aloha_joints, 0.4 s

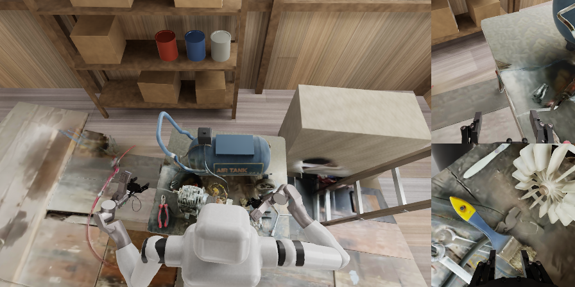R joints -2 57 -20 -117 -16 -16 74, 261 -163 69, -5 50 -87, 72 62 32, 36. L joints 21 23 -46 -113 4 36 -71, 370 434 162, 75 -32 -57, -40 -92 -1, 70. Camera -89 12 1370, 51 2 -86, 2 -100 -1
[0.369, 0.396, -0.802, -1.969, 0.068, 0.622, -1.233, 1.00, -0.031, 0.991, -0.347, -2.050, -0.283, -0.285, 1.300, 0.51]

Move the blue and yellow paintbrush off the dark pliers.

[0.369, 0.396, -0.802, -1.969, 0.068, 0.622, -1.233, 1.00, 0.579, 1.046, -0.997, -2.119, -0.325, -0.329, 1.387, 0.50]
